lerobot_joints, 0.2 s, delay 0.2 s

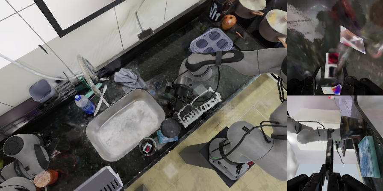R joints 99 -69 -122 -129 1 98 -39, 299 -196 125, -56 82 -3, 2 -3 -100, 10. L joints 17 32 -4 -118 19 161 145, 625 442 32, 18 11 -98, -51 86 0, 46. Camera 254 44 1027, 25 -19 -95, -61 -80 0
{"right_j1.pos": 99.3, "right_j2.pos": -69.3, "right_j3.pos": -122.3, "right_j4.pos": -128.5, "right_j5.pos": 1.1, "right_j6.pos": 97.7, "right_j7.pos": -38.6, "right_grip.pos": 11, "left_j1.pos": 16.6, "left_j2.pos": 32.1, "left_j3.pos": -4.3, "left_j4.pos": -117.9, "left_j5.pos": 18.5, "left_j6.pos": 160.8, "left_j7.pos": 144.7, "left_grip.pos": 52}

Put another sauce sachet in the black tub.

{"right_j1.pos": 99.3, "right_j2.pos": -69.3, "right_j3.pos": -122.3, "right_j4.pos": -128.5, "right_j5.pos": 1.1, "right_j6.pos": 97.7, "right_j7.pos": -38.6, "right_grip.pos": 0, "left_j1.pos": 16.6, "left_j2.pos": 33.6, "left_j3.pos": -4.3, "left_j4.pos": -116.7, "left_j5.pos": 18.5, "left_j6.pos": 161.1, "left_j7.pos": 144.6, "left_grip.pos": 52}
